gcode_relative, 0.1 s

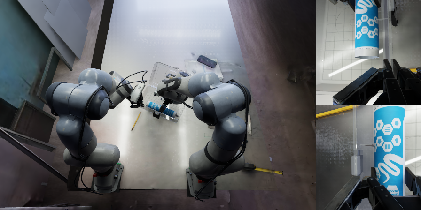R 401 -28 51, -23 36 -91, 87 -35 -35, 48. L 412 111 77, -9 -50 -86, -93 35 -10, 9. Camera -169 -17 1214, 46 1 -89, 5 -100 1

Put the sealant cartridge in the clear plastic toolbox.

T1 G91 G1 X-0.2 Y0.1 Z0.3 A0.0 B0.0 C0.0 S7.7
T2 G91 G1 X0.0 Y0.0 Z0.0 A0.0 B0.0 C0.0 S0.1
